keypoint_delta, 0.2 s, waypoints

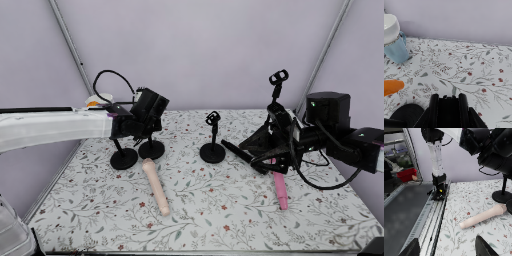R 129 301 266, -98 14 -17, -15 15 98, 59. L -173 375 503, -22 47 85, 98 6 21, 38. Camera 579, -1 64 77, 100 1 0

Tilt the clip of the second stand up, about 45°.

R500500500501499496499500504 L512470505500486506513494509
